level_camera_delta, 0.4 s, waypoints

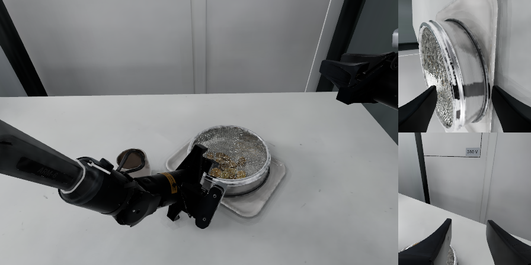R 229 192 397, -49 5 87, 87 1 49, 40. L 6 439 360, 56 55 62, -37 84 -40, 69. Camera 488, -1 65 76, 100 2 0

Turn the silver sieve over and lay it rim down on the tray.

R500500500500500500501 L512489512483500515517
